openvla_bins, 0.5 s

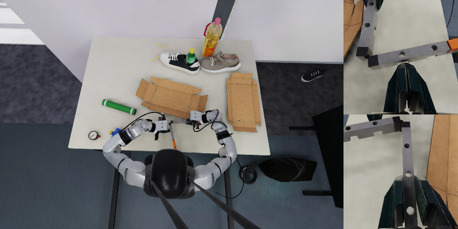R 90 43 971, -77 20 60, 2 -94 33, 13. L -18 92 962, 76 22 61, -1 94 -33, 0. Camera 1000, 2 -33 -95

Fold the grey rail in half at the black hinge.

128 128 128 128 128 128 0 146 123 130 127 130 128 0
